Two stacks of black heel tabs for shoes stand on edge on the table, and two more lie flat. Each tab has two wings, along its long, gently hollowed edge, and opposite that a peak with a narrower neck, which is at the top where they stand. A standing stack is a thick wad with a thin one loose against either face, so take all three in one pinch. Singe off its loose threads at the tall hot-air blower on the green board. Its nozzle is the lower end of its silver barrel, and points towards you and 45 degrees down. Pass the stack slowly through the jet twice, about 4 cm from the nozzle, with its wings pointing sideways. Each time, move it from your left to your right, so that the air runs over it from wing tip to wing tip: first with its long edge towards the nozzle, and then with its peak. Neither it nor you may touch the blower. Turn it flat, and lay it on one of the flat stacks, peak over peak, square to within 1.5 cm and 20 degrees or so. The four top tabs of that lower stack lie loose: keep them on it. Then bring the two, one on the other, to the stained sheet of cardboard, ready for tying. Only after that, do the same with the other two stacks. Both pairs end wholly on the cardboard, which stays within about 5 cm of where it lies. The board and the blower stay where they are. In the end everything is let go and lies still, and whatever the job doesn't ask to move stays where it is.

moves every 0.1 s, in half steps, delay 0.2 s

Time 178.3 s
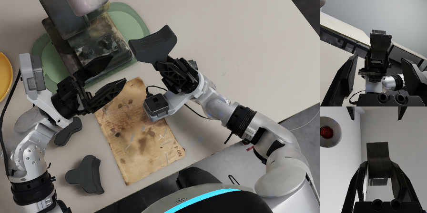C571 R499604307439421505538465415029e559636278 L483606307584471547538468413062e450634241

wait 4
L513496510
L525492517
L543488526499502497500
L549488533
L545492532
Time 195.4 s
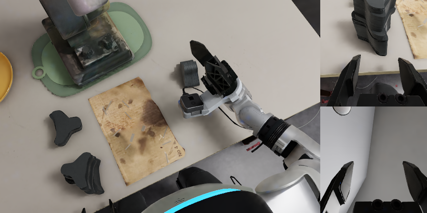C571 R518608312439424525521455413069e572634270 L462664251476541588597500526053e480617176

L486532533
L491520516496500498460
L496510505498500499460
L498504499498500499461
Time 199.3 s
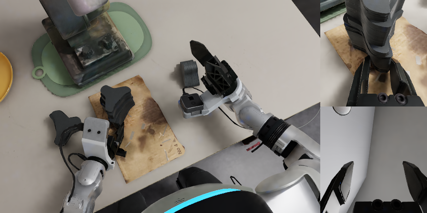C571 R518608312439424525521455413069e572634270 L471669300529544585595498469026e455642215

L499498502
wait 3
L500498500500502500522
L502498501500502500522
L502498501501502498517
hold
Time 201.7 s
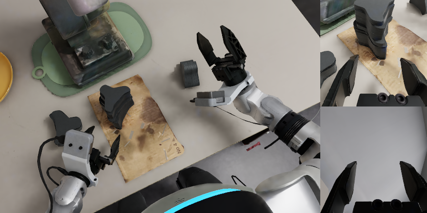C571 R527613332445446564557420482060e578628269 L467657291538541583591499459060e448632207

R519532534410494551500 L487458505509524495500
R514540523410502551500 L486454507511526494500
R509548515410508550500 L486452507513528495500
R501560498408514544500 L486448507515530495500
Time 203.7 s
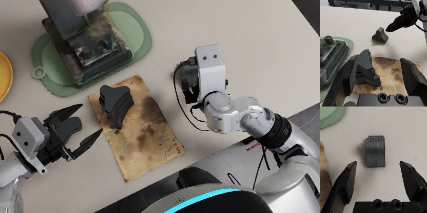C571 R526653323482564575597499524060e568635273 L466630293578516561560510421060e441626215

hold
R498508510
R497516518
R494528534498500499500
R493534543496500498500
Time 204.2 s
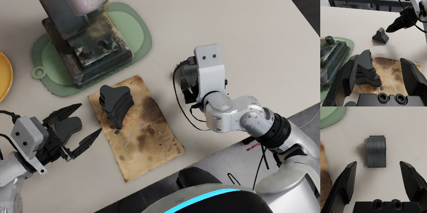C571 R525654324482565574597500524060e568635274 L466630293578516561560510421060e441626215

R494540547
R496542546
R497536538
R498526532
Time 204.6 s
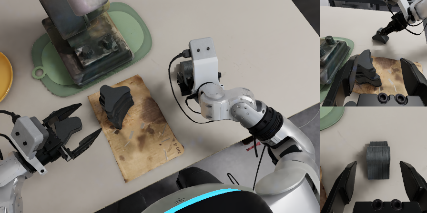C571 R523661331481566572597500525060e565635276 L466630293578516561560510421060e441626215

R501512520501502498460
R500502511501502498460
R500498504502502501460
R499498502502500501467
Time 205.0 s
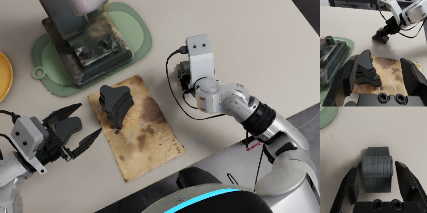C571 R523664335483567572597499524033e564635277 L466630293578516561560510421060e441626215

R499498502502500501469
R501498503502500501470
R501498503500500500470
R497480497504498502490
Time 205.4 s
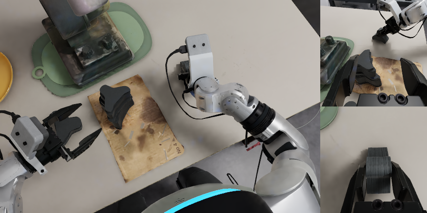C571 R523664335483567573597499524030e563635277 L466630293578516561560510421060e441626215

R495462491507494503490
R470436464533474509490
R450424438553456513490
R431420426572444515490
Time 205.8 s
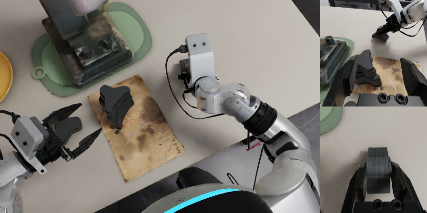C571 R522660333478562575596499529030e566635275 L466630293578516561560510421060e441626215

R422422427579440513490
R420430426584442507490
R419436423588442502490
R419444423593448495490
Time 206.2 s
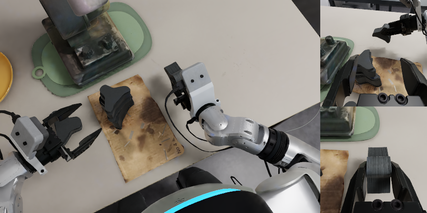C571 R510648322449526582582486556030e572636267 L466630293578516561560510421060e441626215

R422454422595452490490
R422458427597460484490
R424460432601466481490
R429460442602478479490
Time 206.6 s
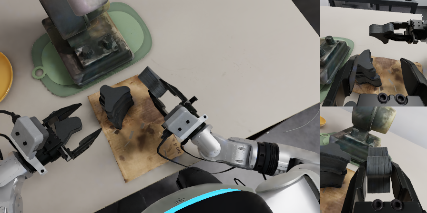C571 R495637311427486567563448558030e570637267 L466630293578516561560510421060e441626215

R433462453602486479490e454510528
R435460469600496478490e450506531
R438458483602502479490
R438452503602508477490
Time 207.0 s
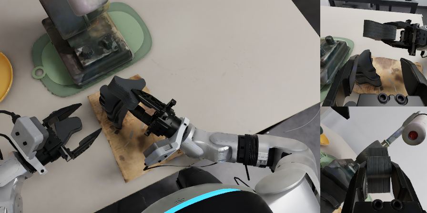C571 R482626302417461540550416521030e562637274 L466630293578516561560510421060e441626215

R439448518602510477490
R446444541591510479490
R452442558582508480490
R467458553554504485490
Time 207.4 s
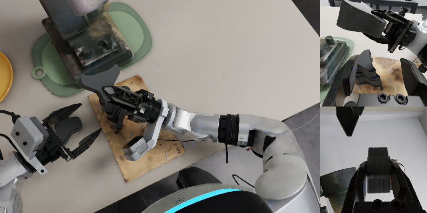C571 R470615302412454515539415465029e553632283 L466630293578516561560510421060e441626215

R481472546534502490490
R495486528514502497490
R498486514
R501490507
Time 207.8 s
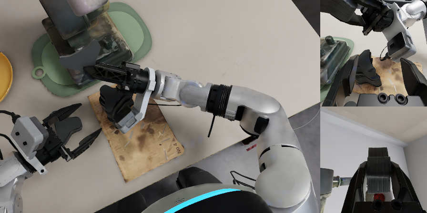C571 R465610308409459504531424443029e548625290 L466630293578516561560510421060e441626215

R500488504
R500488504
R501486503
R500488504
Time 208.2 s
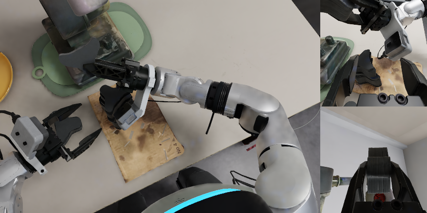C571 R465610308409460503531424442029e547624291 L466630293578516561560510421060e441626215

R501492503
R501496503
hold
hold
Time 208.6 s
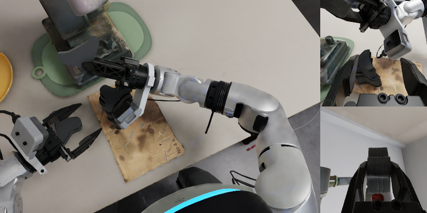C571 R465609309409458503532425442029e548624291 L466630293578516561560510421060e441626215

hold
R505500504
R510500506
R517500511
R523502514
R526502515
R528504516
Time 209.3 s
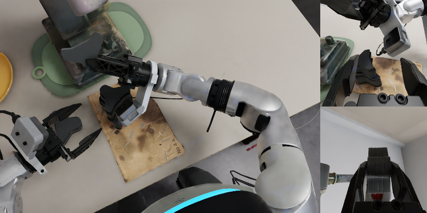C571 R468609311409458504532426441029e549623291 L466630293578516561560510421060e441626215

R528504516
R525504517
R527504518
R527504518
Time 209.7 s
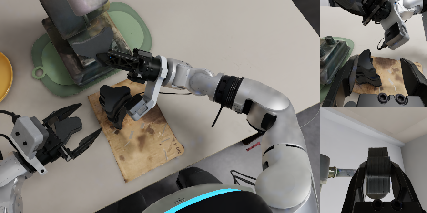C571 R472609313409458503532426441029e552622291 L466630293578516561560510421060e441626215

R527504518
R527504518
R527504518
R529504519
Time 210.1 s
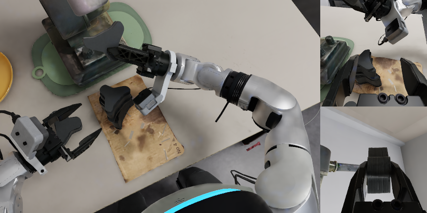C571 R477609316409458503533426442029e554621292 L466630293578516561560510421060e441626215

R529504519
R529502519
R529502519
R528500520
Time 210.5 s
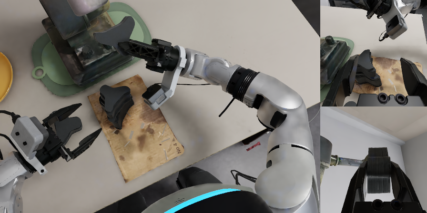C571 R482609320409458503532425442029e556619292 L466630293578516561560510421060e441626215

R528500520
R528500520
R529502519496500498490 L501500498502502501500
R530500517 L500496496
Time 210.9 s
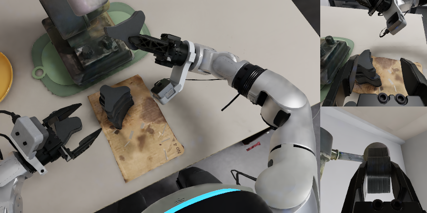C571 R486609322409458503533425442029e558618292 L466630293578516561560510421060e441626215

R531496487482490491490 L501490492509508504500
R533488462468482483490 L501482487516514504500
R529482419442468474490 L501478487520516508500
R522480394424462469490 L503476488524514510500
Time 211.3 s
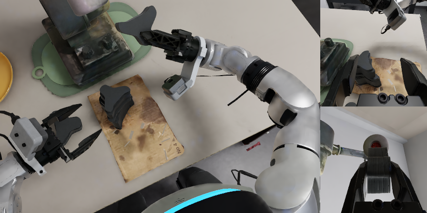C571 R492608322407463504530419449029e563614290 L466628292580515558556514419060e441626215

R512480382414458467490 L505476489526512511500
R503484382410458467490 L505478489528510511500
R498498400409460464490e529466477 L505478489527510513500
R492506410408462462490e514478486 L506478492528510516500
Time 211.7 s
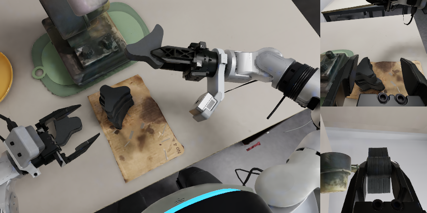C571 R495604307401483496517402495029e574606285 L467624290584512553548529417060e441626216

R481518431410464456490 L508476492530508517500
R472526447413464453490 L508476492532508517500
R463538474422468453490 L508478492530506517500
R460548492433470453490 L508480492528506516500
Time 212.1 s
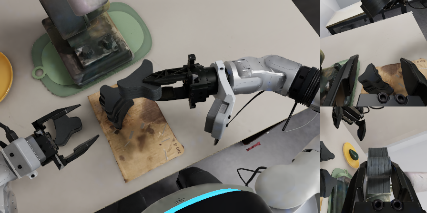C571 R490606295403502477487411544029e575602285 L468619288585511551540547422060e442627216

R470542505454478464490 L507486494521504511500
R481536514470488473490 L506490496516504509500
R495522513485496485490 L503494497507502503500
R500510511494498493490
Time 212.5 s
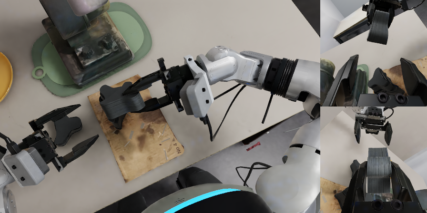C571 R482614294410514458460435564029e567603291 L469616287586511550534561428060e442628217

R504504506
R503502503
hold
hold
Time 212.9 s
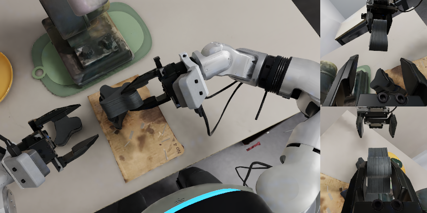C571 R482615295411516458458437565029e566604292 L469615287586511550534561429060e442628217

hold
hold
hold
L516502509
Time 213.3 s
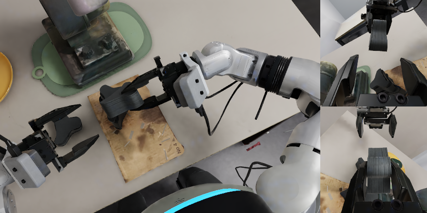C571 R483615295411516458458437565029e566604292 L469615287586511550534561429060e442628217

L529500519499500502500
L548504531
L558506537496498505500
L553510535
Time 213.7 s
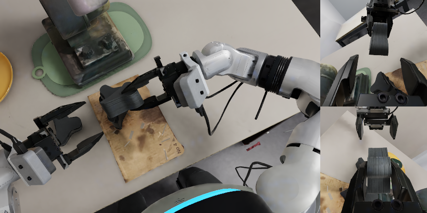C571 R483615295411516458458437565029e566604292 L473615290586510550534562429060e442628219

L544510529
L525510519497498501460
L511508509497500501460
L503506503499500502460
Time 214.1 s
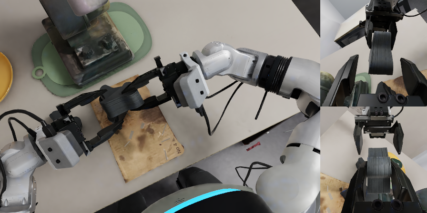C571 R483615295411516458458437565029e566604292 L481615295586511550534562429047e442629223

L501502503499500502471
L501502503499500502473
L501502503499500502473
L499502502499500502473
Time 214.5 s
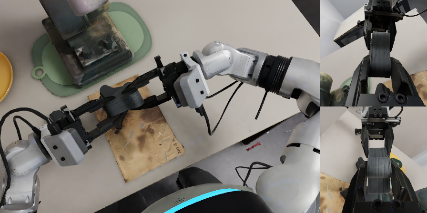C571 R483615295411516458458437565028e566604292 L482616295586512550533561428028e442629224

R499500497498500499518
R499500497500500500518
R499500497500500500515
hold
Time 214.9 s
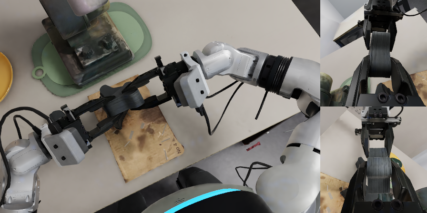C571 R483615294411515457458437565043e566604292 L482616295586513550533561428028e442629224

hold
hold
hold
R514500508500500500524 L495496502498498495490
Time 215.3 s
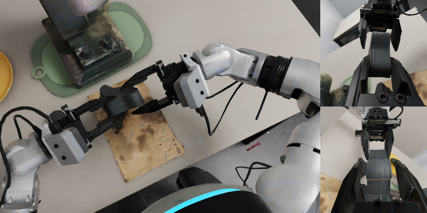C571 R483615295411515458458437565045e566604291 L482616295586513550533561428028e442629224

R529498514500500500524 L492496503495496491490
R550500525499500502514 L477488514479490467490
R562500534501502503500 L461480525466486447490
R562504539503504503500 L451478536452484428490
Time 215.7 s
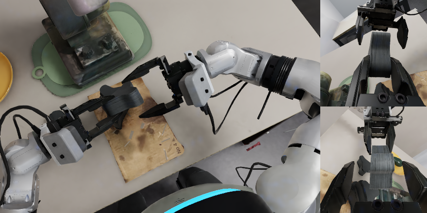C571 R487616297411517458458437565068e568604290 L480616296585510551537556426028e442629224

R558504539505504504500 L451476540449486420490
R556508538505506504500 L455476542448490416490
R555508540505510504500 L456480543447492413490
R558508543506514502500 L458486543447496413490
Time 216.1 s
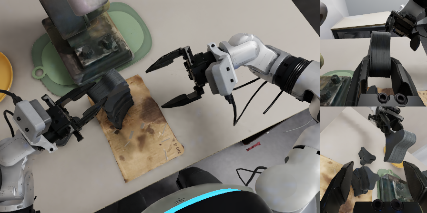C571 R497618303410516460460436566069e572605288 L472614303580489559560510421028e443630226

R561506547506516502500 L463492543449500414490
R563500548506520502500 L471498540455504421490
R563496546506522502500 L477502536460504429490
R552492537506520500500 L485504526471504449490
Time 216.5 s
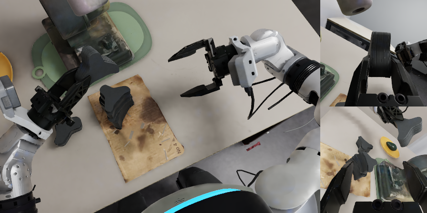C571 R509620311406517470467434568069e574605286 L465615311566469568551452429028e445631231

R539492527504516502500 L493502517481502466490
R522492515504508502500 L497498507492502484490
R511496509 L501494503499502491490
R505498504 L503492499
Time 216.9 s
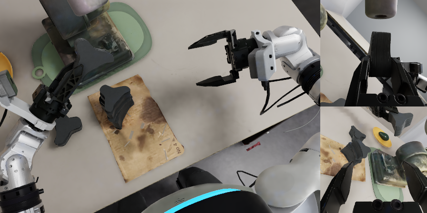C571 R515619315404517478472433569069e576605284 L464616314560466572540435435028e446632234

L504492500
L503490497
L503492499
L503492499
L503494499
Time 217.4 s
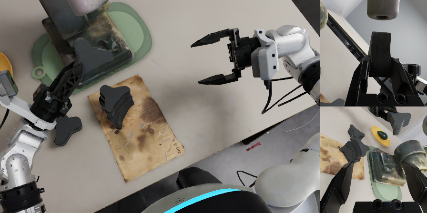C571 R515619316404517478472432568069e576605284 L464616314560465572539434435028e446633234

hold
hold
hold
hold
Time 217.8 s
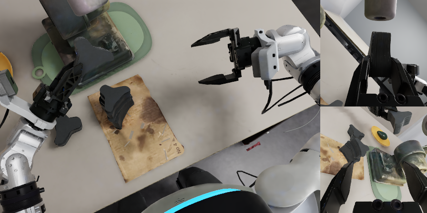C571 R515619316404517478473432568069e576605284 L464616314560464571539435435028e446633234

L503498503
L506496507
L516498509
L524504510
L530508512
L530512512
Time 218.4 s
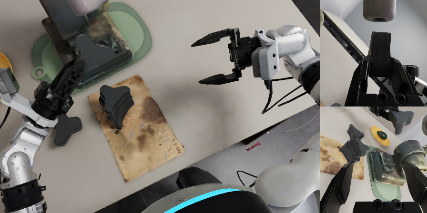C571 R516619316404517479473432568069e576605284 L466614315560463571538435434028e447633235

L529512514
L531508515
L533508516
L533508516
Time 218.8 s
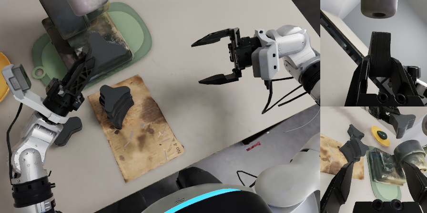C571 R516619316404517479473432568069e576605284 L471615317560463571538435434028e449635237

L530508517
L529508519
L529506519
L530506521
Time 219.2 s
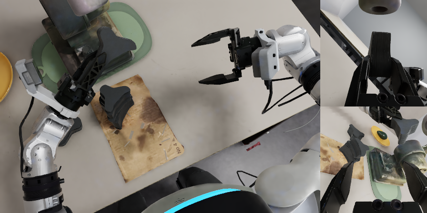C571 R516619316404517479473432568069e576605284 L475615320560462571538435434028e451636240

L528506520
L528506520
L528506520
L528506522
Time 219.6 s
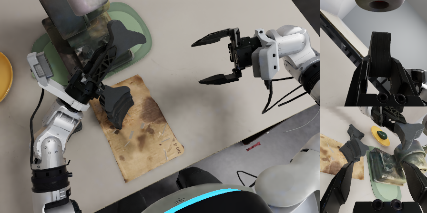C571 R516619316404517479473432568069e576605284 L480615323560462571538435434028e454636243

L525504523
L527504524
L537512511502500512490
L546518499505500519490
